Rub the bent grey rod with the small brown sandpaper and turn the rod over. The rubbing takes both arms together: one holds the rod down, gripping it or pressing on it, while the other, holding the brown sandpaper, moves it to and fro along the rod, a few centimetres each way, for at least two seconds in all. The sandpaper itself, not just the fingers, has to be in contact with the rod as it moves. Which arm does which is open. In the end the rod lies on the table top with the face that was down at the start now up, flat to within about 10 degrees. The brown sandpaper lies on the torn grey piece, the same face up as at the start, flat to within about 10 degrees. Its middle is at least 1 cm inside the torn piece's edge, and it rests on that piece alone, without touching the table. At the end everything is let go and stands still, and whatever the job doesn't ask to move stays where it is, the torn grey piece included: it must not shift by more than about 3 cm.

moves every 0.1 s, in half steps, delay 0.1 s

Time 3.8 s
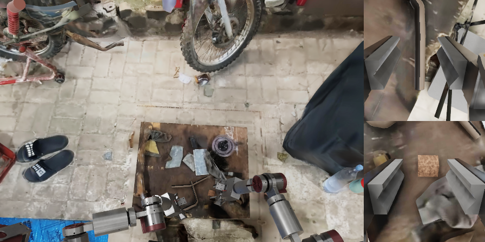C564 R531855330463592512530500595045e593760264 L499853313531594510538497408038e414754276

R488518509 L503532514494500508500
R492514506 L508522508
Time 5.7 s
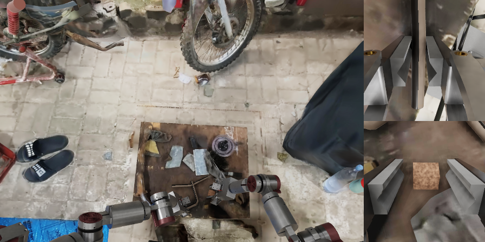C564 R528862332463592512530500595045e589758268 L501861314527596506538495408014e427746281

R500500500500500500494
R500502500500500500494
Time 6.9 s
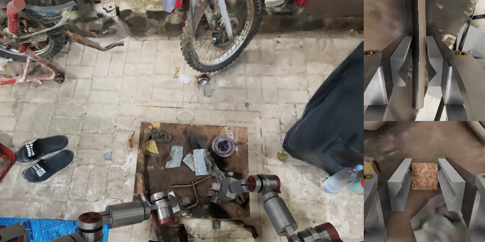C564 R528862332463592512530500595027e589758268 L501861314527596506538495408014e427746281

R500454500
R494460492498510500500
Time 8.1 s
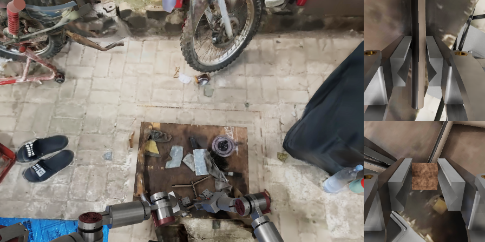C564 R513853323462589526578516561027e582762248 L501861314527596506538495408014e427746281

R489510523
R493504516
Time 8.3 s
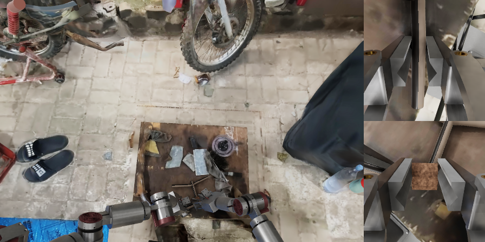C564 R512854325462589527579516559027e582761249 L501861314527596506538495408014e427746281

R498500506
hold
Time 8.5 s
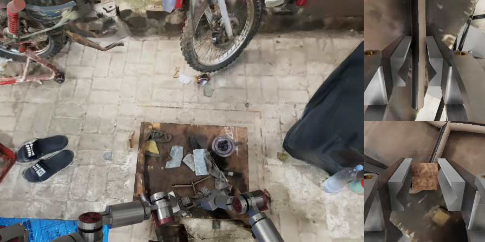C564 R511855326462588527579516559027e581761251 L501861314527596506538495408014e427746281

hold
R502506504
R506514508
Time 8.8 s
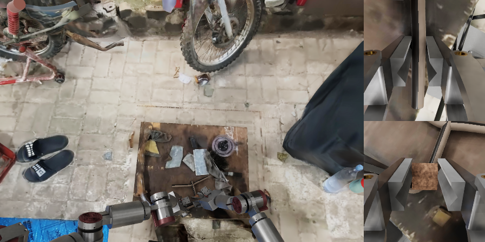C564 R511855326462588527579516559027e581761251 L501861314527596506538495408014e427746281

R504512506
R500508502
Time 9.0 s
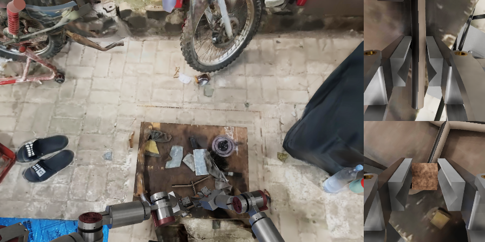C564 R512856326461588527579516559027e581761252 L501861314527596506538495408014e427746281

R497504510
R495502520e504494532
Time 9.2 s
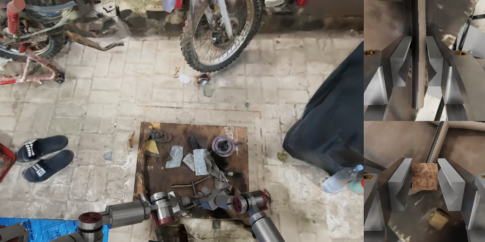C564 R512857327462588527579516559027e581761252 L501861314527596506538495408014e427746281

R491498527e504494536
R494498528
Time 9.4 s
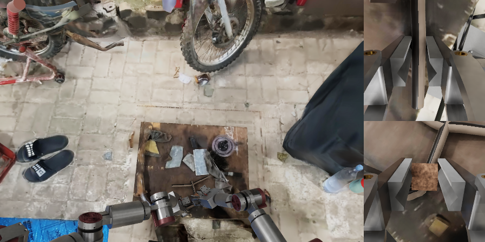C564 R511857329461588526579517560027e581760256 L500861314527596506538495408014e427746281

R494498528
R493498526
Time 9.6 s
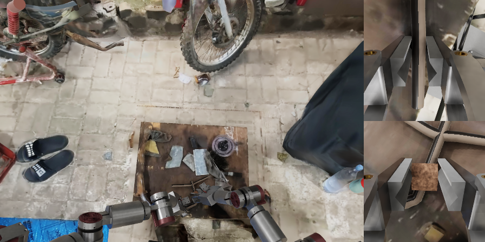C564 R510858332461588526579517559027e581759259 L500861314527596506538495408014e427746281

R493498526
R491498527
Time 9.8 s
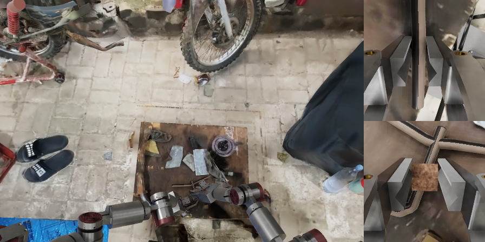C564 R510858334462588526579517559027e580758262 L500861314527596506538495408014e427746281

R496502508
R501504490
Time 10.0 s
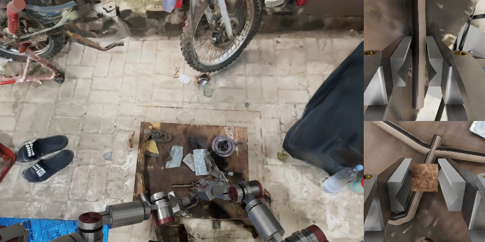C564 R509858337462588527579516559027e580757264 L500861314527596506538495408014e427746281

R505506480
R507504478
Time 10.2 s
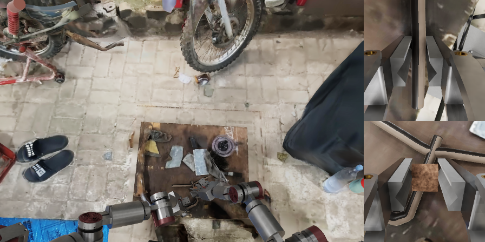C564 R509858336461588527579516559027e580757263 L500861314527596506538495408014e427746281

R507504480
R507504480e517510489
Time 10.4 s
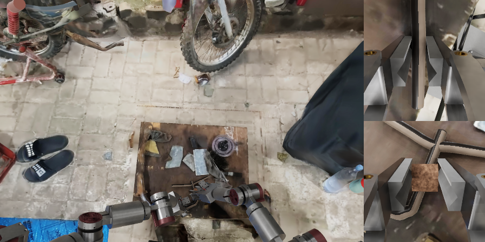C564 R509858334461588527579516560027e581759261 L500861314527596506538495408014e427746281

R507504480e519510489
R509504479
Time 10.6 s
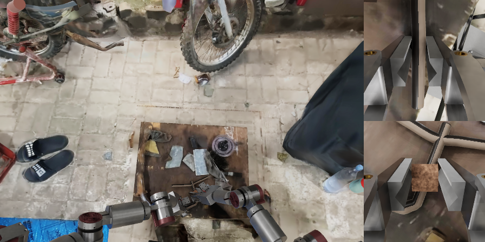C564 R509858332461588527579516559027e582759260 L500861314527596506538495408014e427746281

R509504477
R509504477
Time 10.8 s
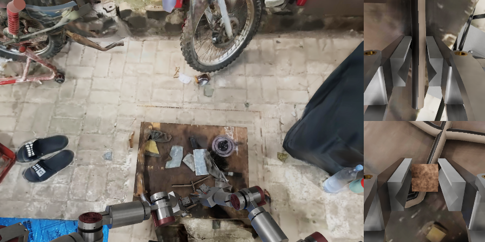C564 R510858330461588527579516560027e583761257 L500861314527596506538495408014e427746281

R504500498
R497498514
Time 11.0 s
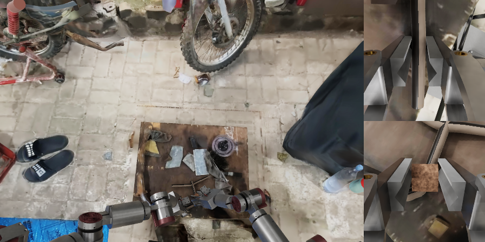C564 R511858328461588527579516560027e584761256 L500861314527596506538495408014e427746281

R493496524
R493498526
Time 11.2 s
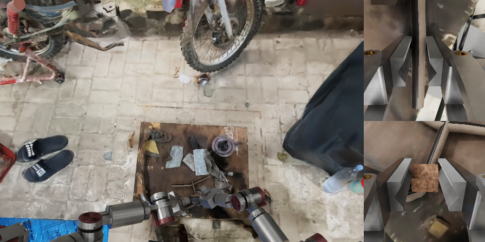C564 R511858329461588526579517559028e583760258 L500861314527596506538495408014e427746281

R493498526
R491498527
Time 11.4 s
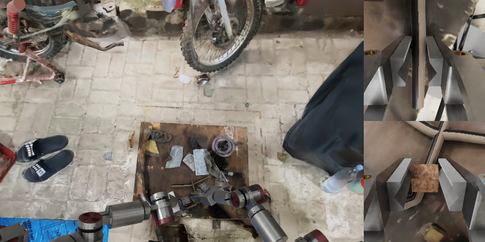C564 R510858331461588526579517559028e583760260 L500861314527596506538495408014e427746281

R491498527
R491498527
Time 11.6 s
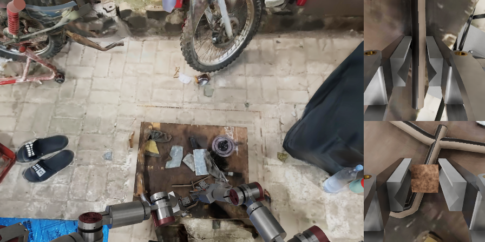C564 R509858334461588526579517559028e581758263 L500861314527596506538495408014e427746281

R498502508
R503504490e512506497
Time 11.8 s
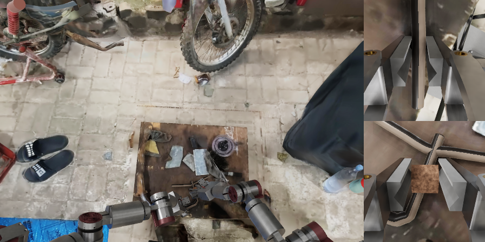C564 R509858336461588527579517559028e581757265 L500861314527596506538495408014e427746281

R505506480e517510489
R507504482
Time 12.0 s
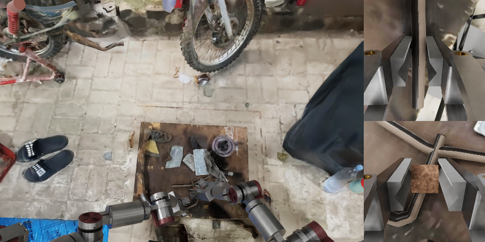C564 R509858335461588527579516560028e582758265 L500861314527596506538495408014e427746281

R507504480
R507504478
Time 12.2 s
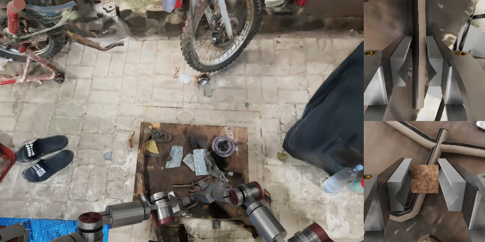C564 R509858334461588527579516560027e583759263 L500861314527596506538495408014e427746281

R509504477
R509504477
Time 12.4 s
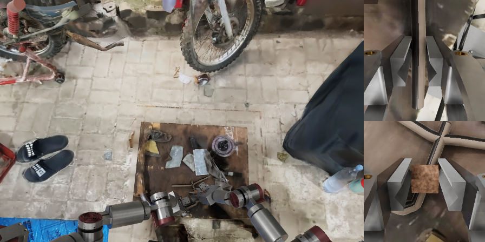C564 R509859332461588527579516560027e584760261 L500861314527596506538495408014e427746281

R507504480
R507504480
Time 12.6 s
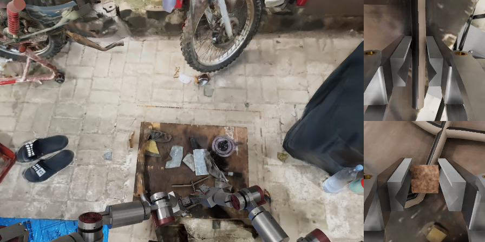C564 R510859330461588528579516560027e585761259 L500861314527596506538495408014e427746281

R504500494
R500498508
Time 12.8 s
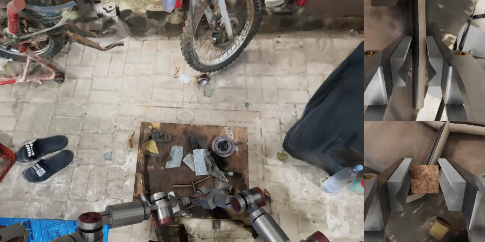C564 R510859328461588527579516560027e585761257 L500861314527596506538495408014e427746281

R499496514
R497498514
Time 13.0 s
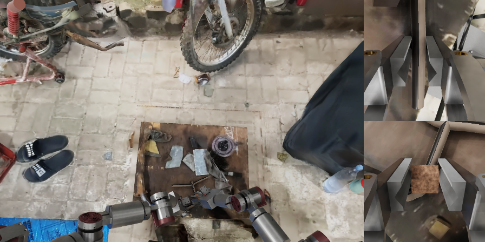C564 R511859328461588527579517560027e585761258 L500861314527596506538495408014e427746281

R497500514
R497498512e501494520
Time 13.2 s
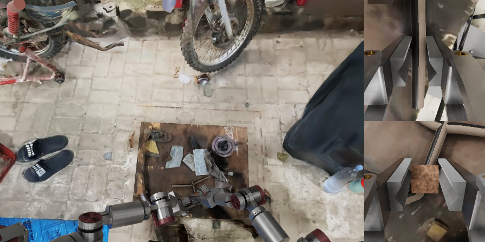C564 R510859330461588526579517559028e585760259 L500861314527596506538495408014e427746281

R497500510e503496520
R499500512
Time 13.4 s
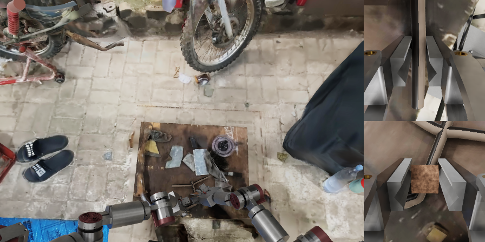C564 R510859330461588526578517560028e585760261 L500861314527596506538495408014e427746281

R497498510
R497498510
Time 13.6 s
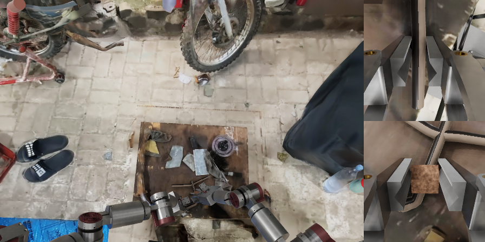C564 R510859332461588527579516560028e585760263 L500861314527596506538495408014e427746281

R498500508
R498500506
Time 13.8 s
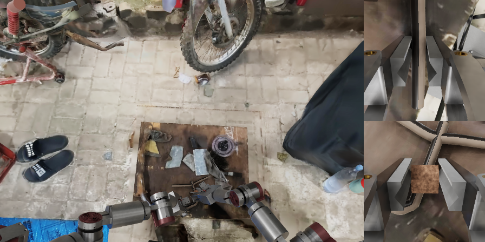C564 R510859333461588527579517559028e585759263 L500861314527596506538495408014e427746281

R498500506
R498500506
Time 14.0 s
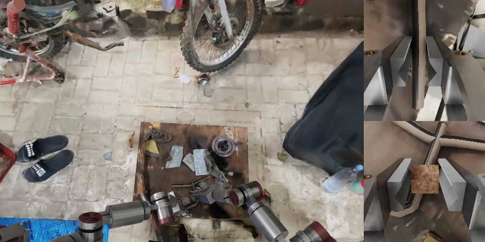C564 R510859333462588527579517559028e584759264 L500861314527596506538495408014e427746281

R498500506
R498500504
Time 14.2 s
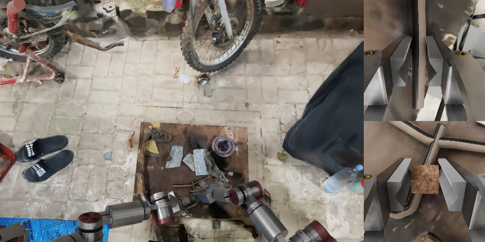C564 R510859334462588527579517559028e584759265 L500861314527596506538495408014e427746281

R498498504
R500500506
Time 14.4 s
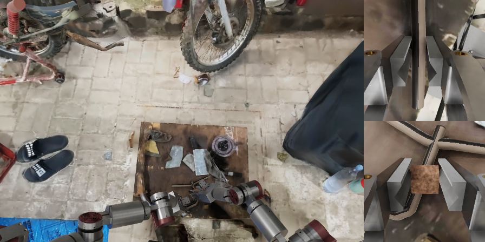C564 R510859334462588527579516559028e584758265 L500861314527596506538495408014e427746281

R500500506
R498500506
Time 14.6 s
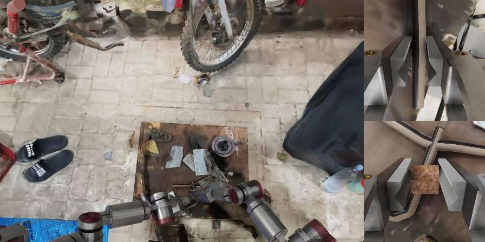C564 R510859335462588527579516559028e583758266 L500861314527596506538495408014e427746281

R498500504
R498498504
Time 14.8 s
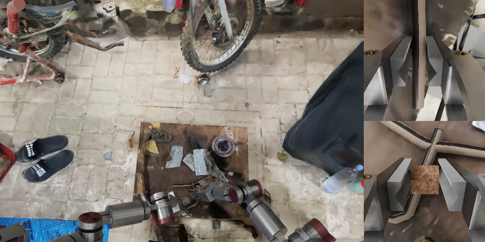C564 R510859335462588527579516559028e583758266 L500861314527596506538495408014e427746281

R498500504
R498500504
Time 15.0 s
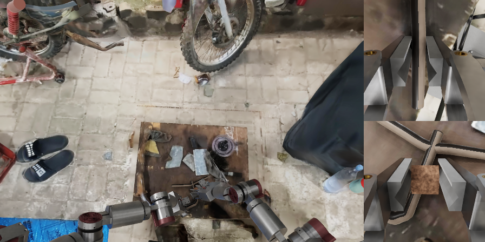C564 R509859336462588527579516559027e583758266 L500861314527596506538495408014e427746281

R498498504
hold
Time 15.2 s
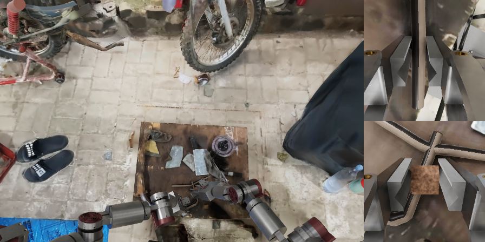C564 R509859336462588527579516559027e583757267 L500861314527596506538495408014e427746281

hold
hold
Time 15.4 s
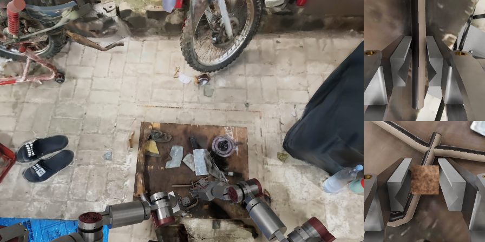C564 R509859336462588527579516559027e583757267 L500861314527596506538495408014e427746281

hold
R506480496
R512460491
R517472483502484498500
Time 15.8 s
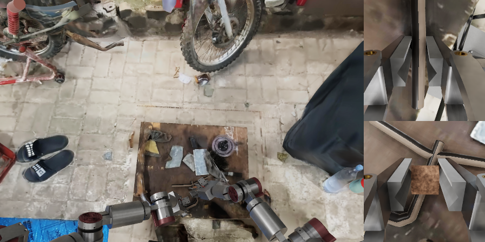C564 R509855336461588527579516560027e584758266 L500861314527596506538495408014e427746281

R525492477504470494500
R530498472504458494500
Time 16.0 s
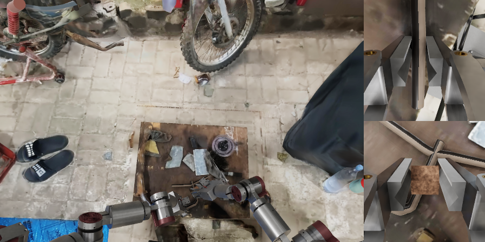C564 R511853334460588525574514566027e587759265 L500861314527596506538495408014e427746281

R534500466506448494500 Le495494516
R538502468506448494500 L490484501500500496490e450508537
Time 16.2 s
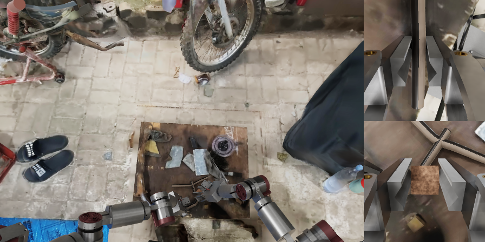C564 R513852331458589519560511579027e591760266 L501861313527596506538495408014e426746282

R536502468506446494500 L476470507502500492490
R524504471506452494500 L464462506501500488490
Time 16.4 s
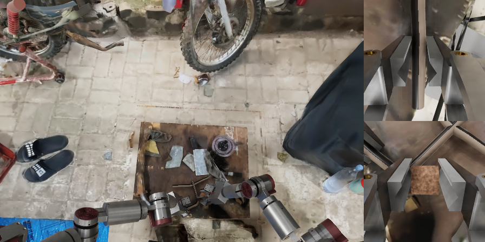C564 R517853326457590512542508591027e595760267 L501858314530595506538494408014e420747285

R511504477506458494500 L462456498499500484490
R491508478504464496500 L462438494498500470490
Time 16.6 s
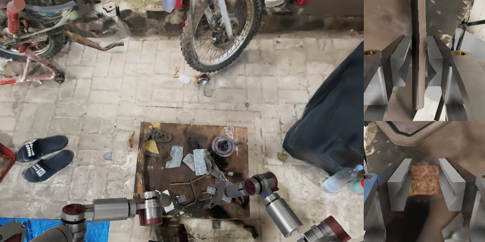C564 R519853324458590507525504597027e596759269 L498853315535593507537493408014e408750288

R475510479502470496500 L463420492500500458490
R465510480502474498500 L457416490499498454490
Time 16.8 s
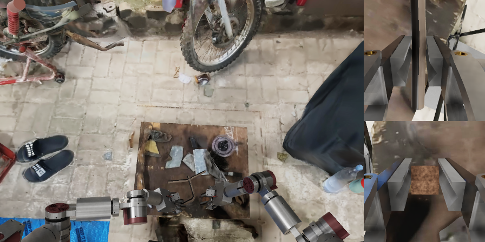C564 R519855321459591502512503599027e595758271 L496844316548587508536488407014e394752288

R461508484504478498500 L457416484497500454490
R463508486504480498500 L463416478495500454490
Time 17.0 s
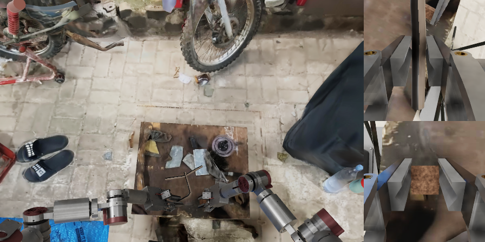C564 R515856319460592499502502600027e591757273 L493833316564577509533484407014e378753285

R463508486502478498500 L473412478495500452490
R473510491502486498500 L485414475495500450490
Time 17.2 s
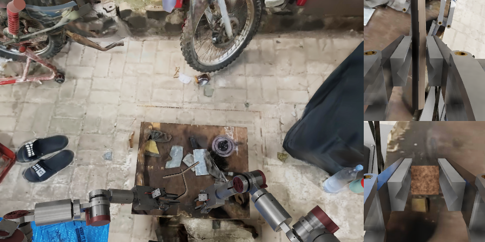C564 R512857317461592497493501600027e587755274 L490823316577563510529479407014e365750283

R480510495 L493416474493500450490
R492516496 L499418478493498452490
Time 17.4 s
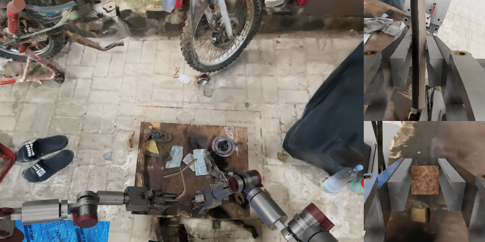C564 R509858316462592496490500599027e583754275 L491812313588547508523474406014e357745286

R496518498 L501422488497498454490e507464548
R498510500500498500518 L515420483499500452490
